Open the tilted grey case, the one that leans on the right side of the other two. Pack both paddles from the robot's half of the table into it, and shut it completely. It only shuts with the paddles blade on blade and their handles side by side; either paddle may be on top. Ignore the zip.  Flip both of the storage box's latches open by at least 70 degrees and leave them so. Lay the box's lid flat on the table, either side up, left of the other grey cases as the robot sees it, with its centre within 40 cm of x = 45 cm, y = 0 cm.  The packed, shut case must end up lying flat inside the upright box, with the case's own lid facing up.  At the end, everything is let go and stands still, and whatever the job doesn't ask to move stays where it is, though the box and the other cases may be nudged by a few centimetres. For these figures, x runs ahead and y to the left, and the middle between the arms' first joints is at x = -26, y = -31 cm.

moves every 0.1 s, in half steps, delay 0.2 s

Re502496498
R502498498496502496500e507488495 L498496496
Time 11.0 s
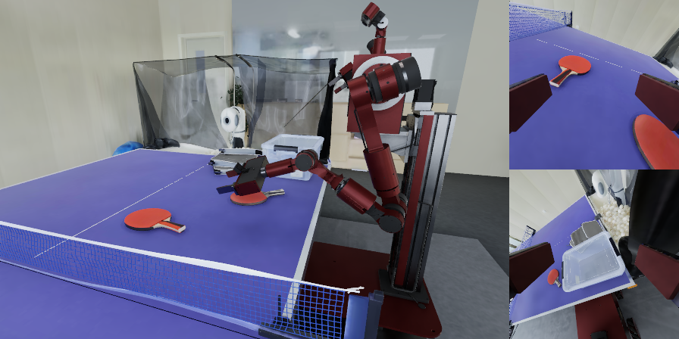C517 R615501669424561523556541572092e715489706 L474579479411534532523472593092e606593440

R504494498495502493500e511472487 L498496496
R504490496495504491500e516460480
R504486496493504487500e519440472
R500482496494506485500e518426466
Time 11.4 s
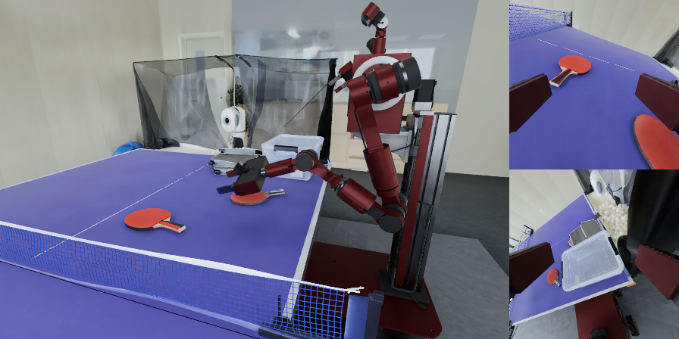C517 R616500669426563524558540571092e717485704 L474579479411534532523472593092e606593440

R494478495494508483500e512408461
R487476495494506481500e503394456
R478474496494506479500e489384453
R468474495496506477500e469372450
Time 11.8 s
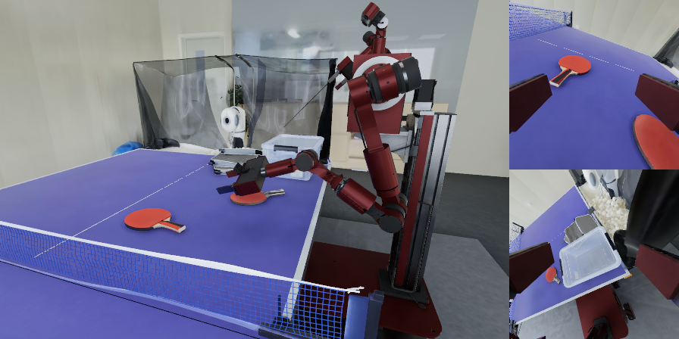C517 R614495668436573524565536567092e719464695 L474579479411534532523472593092e606593440

R454476493499506476500e447362448
R439480489499504476500e423358447
R425490488501502474500e401364449
R413502484503500474500e375370448
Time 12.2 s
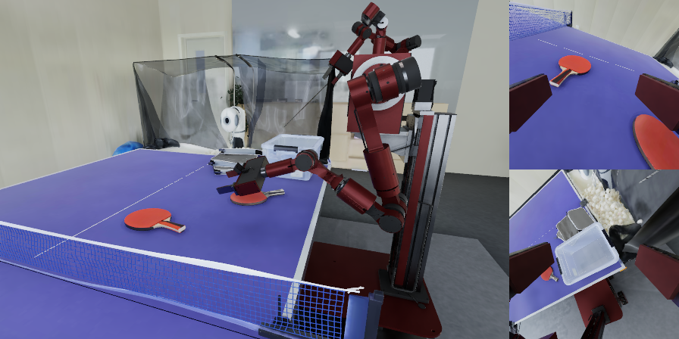C517 R606490667447581525572527564092e711441686 L474579479411534532523472593092e606593440

R406516478503496474500e357386448
R393534470503494472500e332400451
R387552464503490472500e312420451
R388572456503486472500e304446452
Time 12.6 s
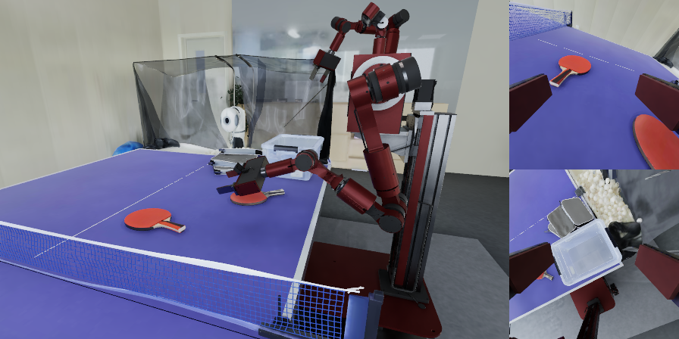C517 R584492661465590526574510567092e679414673 L474579479411534532523472593092e606593440

R391590446501484474500e300470452
R399606435499482474500e300496452
R410618424499482476500e304518450
R423628417496480477500e316538450
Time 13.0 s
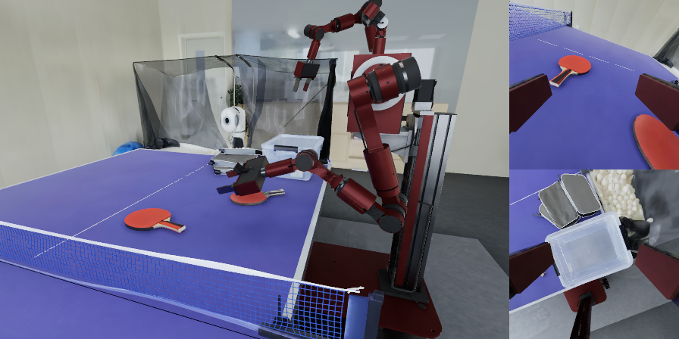C517 R563507652477594524566497575092e644405664 L474579479411534532523472593092e606593440

R437632411494480477500e330554451
R456632409492482479500e348566453
R470626406492482481500e368572455
R484616410492482483500e388574458
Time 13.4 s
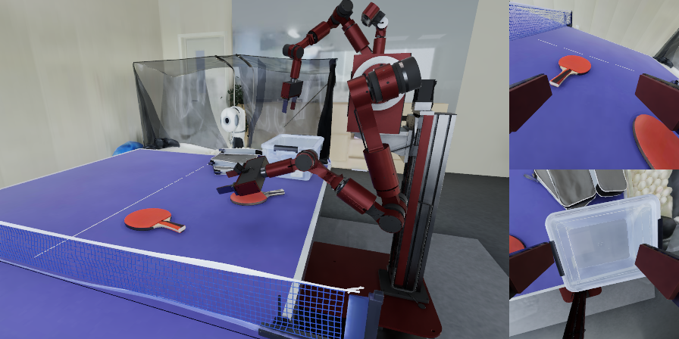C517 R546537631491598517551490585092e604415653 L474579479411534532523472593092e606593440

R493604415490484485500e408570460
R500588426491488487500e427564464
R505570438493492489500e445554472
R507550456495494493500e464538480
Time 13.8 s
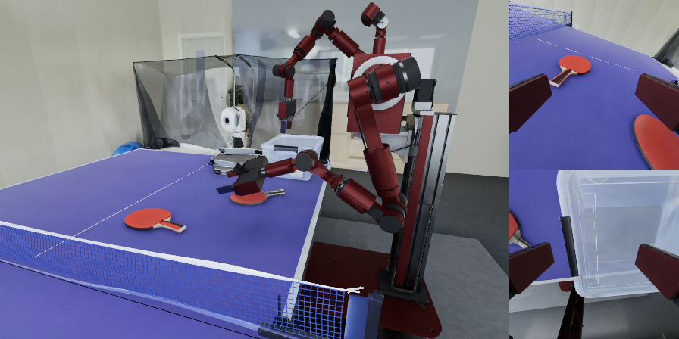C517 R544556614499599511540491591092e585428645 L474579479411534532523472593092e606593440

R505528476e481522490
R501510494e492508497
hold
hold
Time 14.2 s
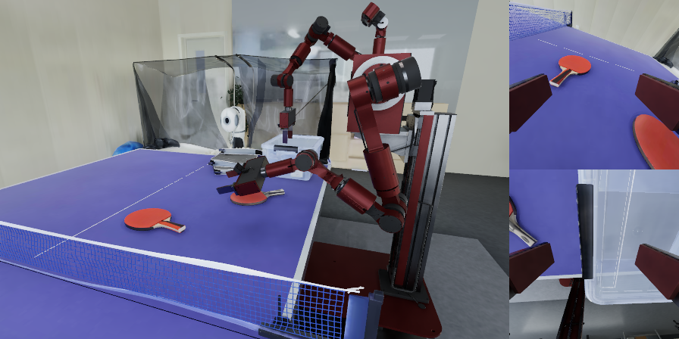C517 R545566605502600507536492593092e577435641 L474579479411534532523472593092e606593440

hold
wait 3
R500502500500500498460
R500504502500500498460
R500504502498500500460
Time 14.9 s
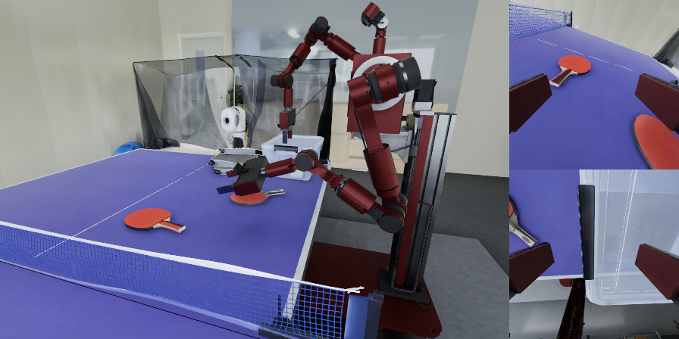C517 R544566605502600507536493593080e577435641 L474579479411534532523472593092e606593440

R500504502500500500464
R500504502500500500482
R500504500500500500495
R500504502
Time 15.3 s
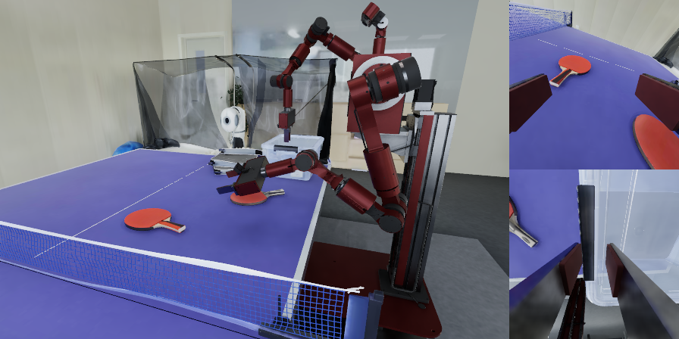C517 R544566605503600507536493593025e577436642 L474579479411534532523472593092e606593440

R500504502
R500506502
R500506502
R500504502500502498500
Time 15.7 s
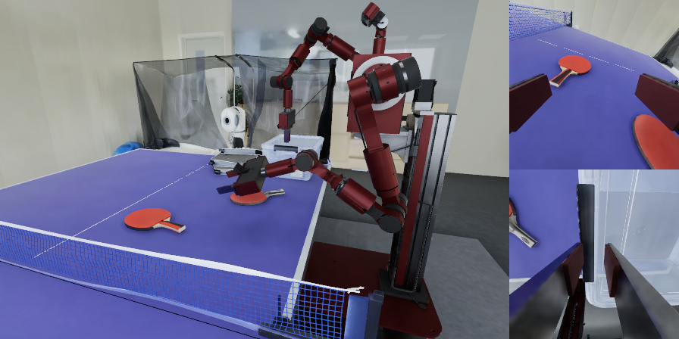C517 R544567606503600507536493593023e576436642 L474579479411534532523472593092e606593440

R500504500
R498504500
R500506502
R500506502
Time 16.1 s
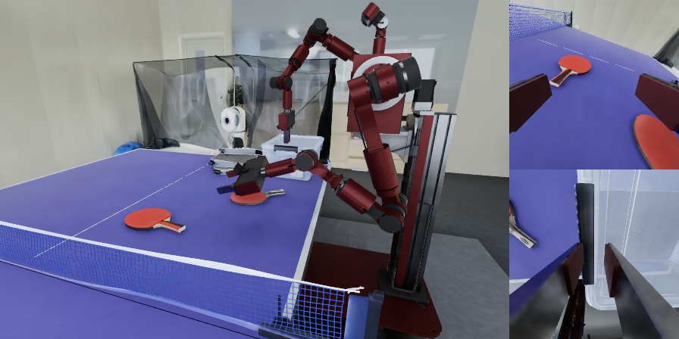C517 R544568606503600506536493593023e576437642 L474579479411534532523472593092e606593440

R500504502
R500504500
R500504500
R500506500
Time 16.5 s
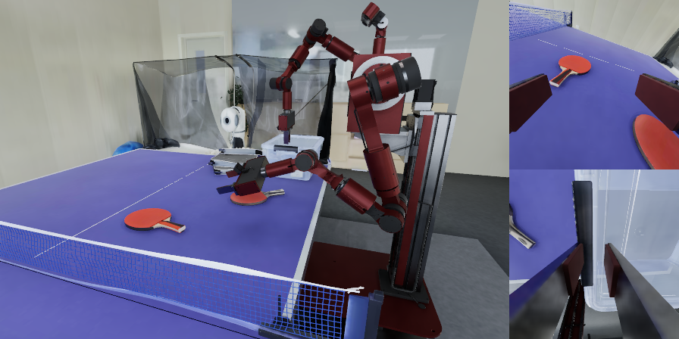C517 R544569606503600507537493593023e575438642 L474579479411534532523472593092e606593440

R500506500
hold
R500502500
R500504500
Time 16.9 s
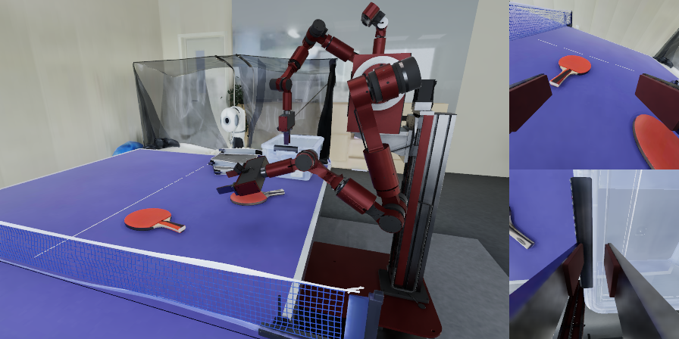C517 R544570606504600507537492593023e575438642 L474579479411534532523472593092e606593440

R500506500
R500506500
R500504502
hold
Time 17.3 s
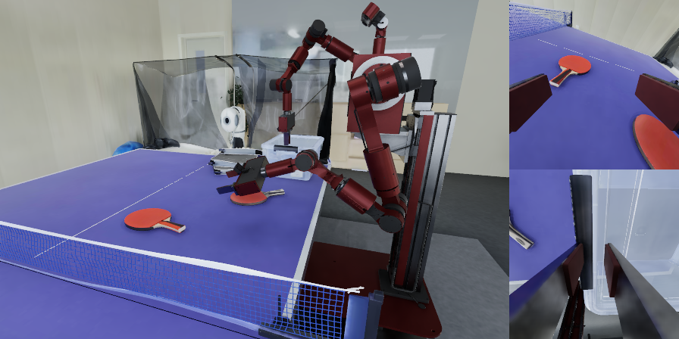C517 R544571606504600507537492593023e575439641 L474579479411534532523472593092e606593440

R500504500
R500506500
hold
hold
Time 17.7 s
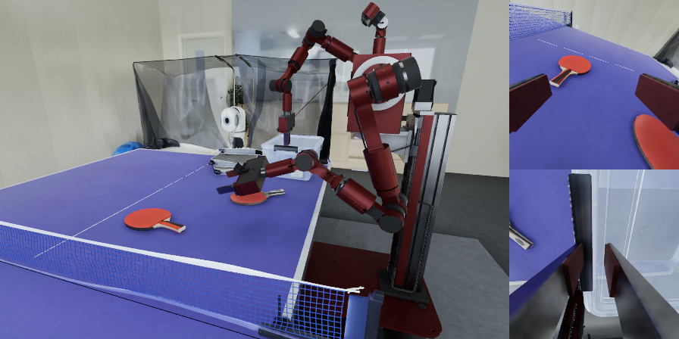C517 R544571606504600507537492593022e574439641 L474579479411534532523472593092e606593440

hold
R500498500
R500496500
hold
R499502494
R495504487
R492502479
R491502475
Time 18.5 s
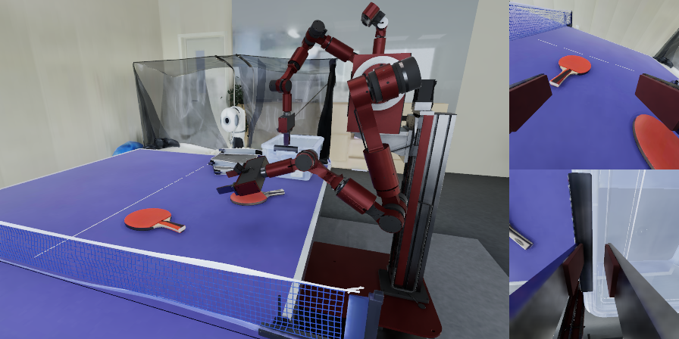C517 R544571606504600507537492593022e574439641 L474579479411534532523472593092e606593440

R492502479
R492502479
R490500477
R492500479
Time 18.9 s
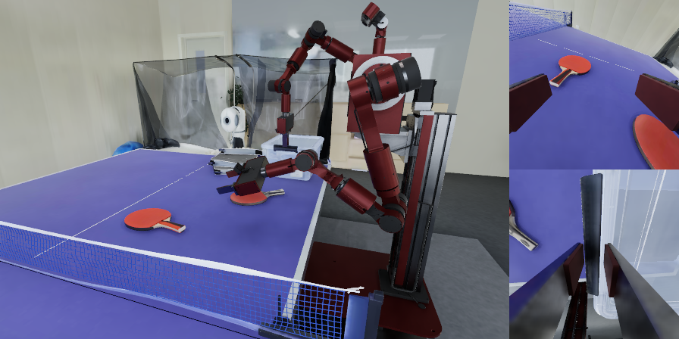C517 R541572601503600507537492593022e573441637 L474579479411534532523472593092e606593440

R492506479
R492512479
R494516481
R494516483
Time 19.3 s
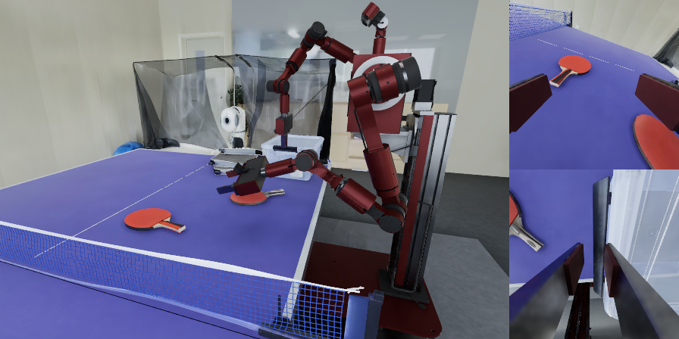C517 R539573596503600507537492593022e571443634 L474579479411534532523472593092e606593440

R494514485
R495514487
R497484492
R501454494
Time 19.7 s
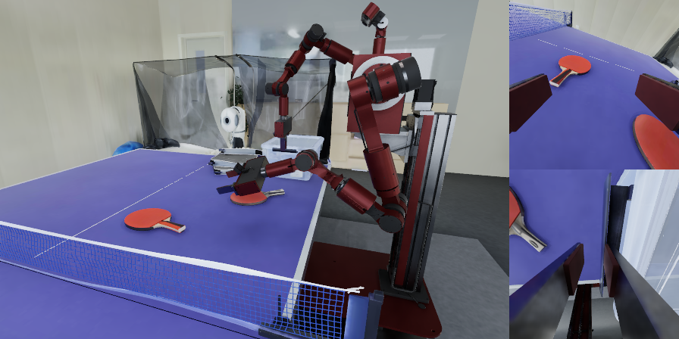C517 R539576593503600507536492593022e570444632 L474579479411534532523472593092e606593440

R508424521
R515408546
R509444529
R501486506
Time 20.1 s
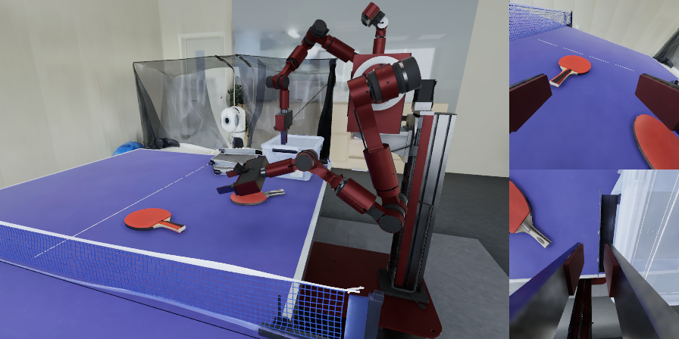C517 R540565595503600507536493593022e573440633 L474579479411534532523472593092e606593440

hold
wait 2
R500502504500496502500e502498500
R496506516504486504500e506492497
R492510533507474509500e511486491
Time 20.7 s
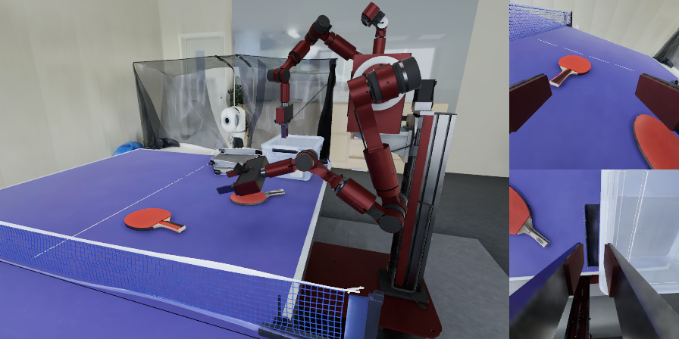C517 R540560599503600507537492593022e577435637 L474579479411534532523472593092e606593440

R491512547511462513500e517478490
R489510561515452514500e522472484
R490508569517442514500e526470481
R496504576521436512500e530466479
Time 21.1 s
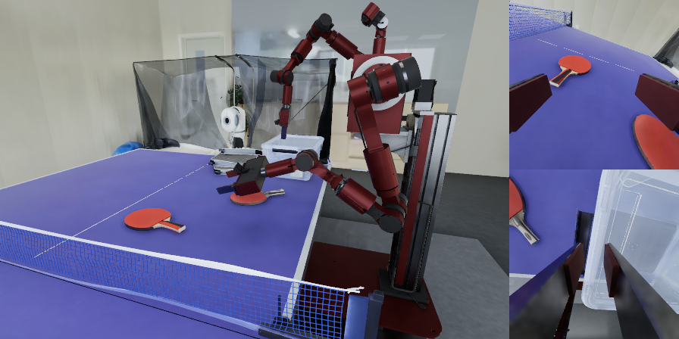C517 R539562606494599512514489598022e580431635 L474579479411534532523472593092e606593440

R504498577521432510500e533466477
R512494576521426506500e537464476
R522490573524426503500e539464474
R533486568524428501500e539466472
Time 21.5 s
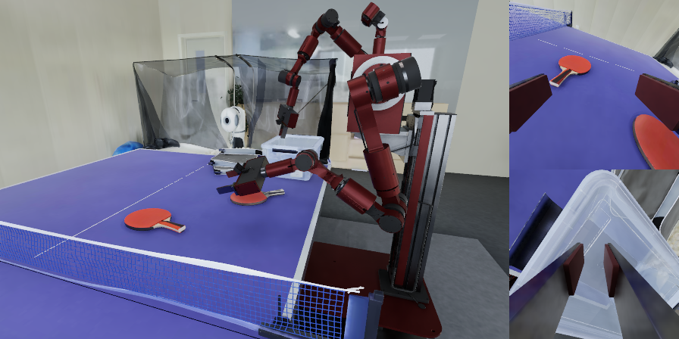C517 R539563622478596519467474591022e587424631 L474579479411534532523472593092e606593440

R541484563521430496500e539468472
R546484553519436494500e539472474
R552484544517444494500e535476478
R553486534513450491500e532480479
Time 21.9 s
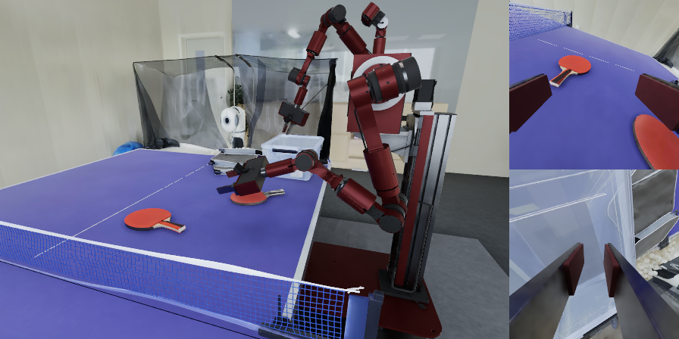C517 R546560636468593519425463555022e594418625 L474579479411534532523472593092e606593440

R547486527509460493500e526484483
R536490518507474495500e520488486
R521494510504484496500e511494493
R506498503e504498498
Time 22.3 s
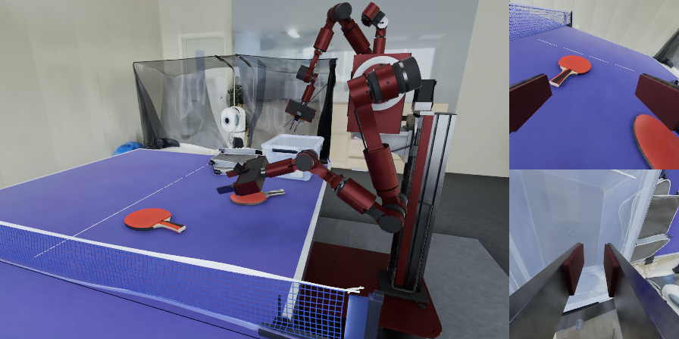C517 R556557643467593516410464523022e600414622 L474579479411534532523472593092e606593440

hold
hold
hold
hold
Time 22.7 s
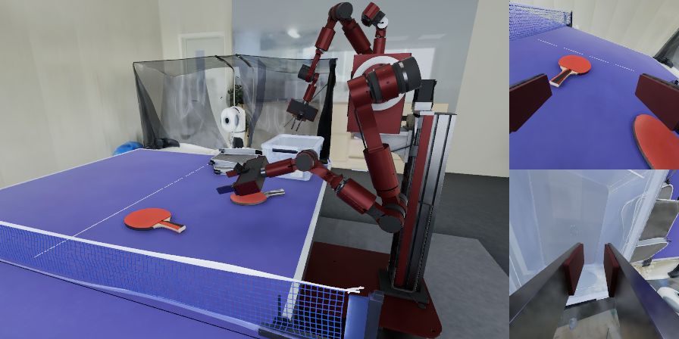C517 R558557644467593515408464519022e601413621 L474579479411534532523472593092e606593440

R498500504500498500500e497502494
R493504511502490500500e490506499
R487508523502482498500e481510506
R484512538502476496500e474514519
R485516549506462497500e465522510
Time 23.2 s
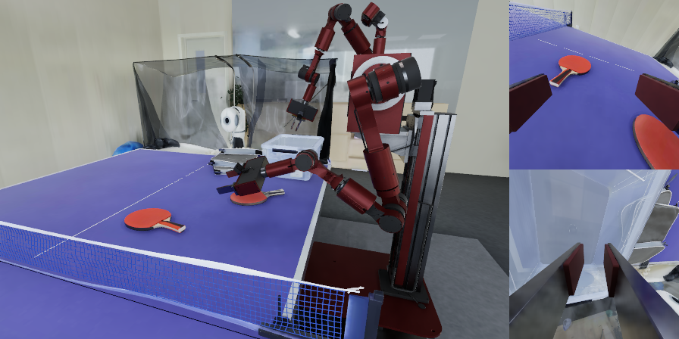C517 R557557646466593514407465512022e599414621 L474579479411534532523472593092e606593440

R490520555505458494500e453532485
R499522564509448491500e455532511
R507524569509444489500e453534529
R518524572509442487500e451538527
